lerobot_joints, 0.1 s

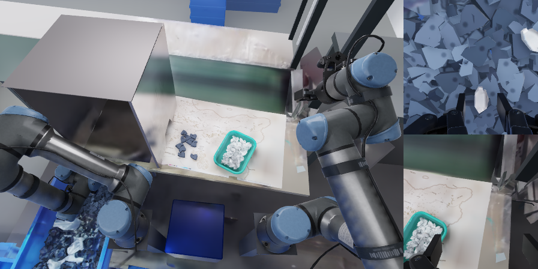R joints -73 -54 -111 -77 81 14, 375 -371 433, 48 -2 -88, -1 -100 1, 88. L joints -14 -140 -139 9 90 -83, 220 626 -203, 0 0 -100, 38 92 0, 37. Camera -147 -7 1035, 52 2 -85, 3 -100 0
{"right_j1.pos": -73.0, "right_j2.pos": -54.0, "right_j3.pos": -111.5, "right_j4.pos": -76.9, "right_j5.pos": 81.3, "right_j6.pos": 14.3, "right_grip.pos": 100, "left_j1.pos": -14.0, "left_j2.pos": -140.2, "left_j3.pos": -138.9, "left_j4.pos": 9.1, "left_j5.pos": 90.1, "left_j6.pos": -82.6, "left_grip.pos": 42}

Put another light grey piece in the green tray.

{"right_j1.pos": -73.0, "right_j2.pos": -54.0, "right_j3.pos": -111.5, "right_j4.pos": -76.9, "right_j5.pos": 81.3, "right_j6.pos": 14.3, "right_grip.pos": 100, "left_j1.pos": -14.0, "left_j2.pos": -141.2, "left_j3.pos": -138.6, "left_j4.pos": 9.8, "left_j5.pos": 90.1, "left_j6.pos": -82.7, "left_grip.pos": 38}
